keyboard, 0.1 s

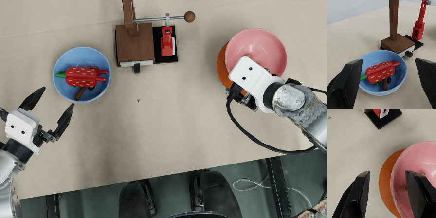R 148 675 184, -44 77 46, 57 -16 80, 41. L -207 655 142, 47 23 85, 87 6 -49, 60. Camera 816, 0 98 19, 100 0 0

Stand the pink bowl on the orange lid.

R> a17 s2 i1 q2 j5 z19 L> x1
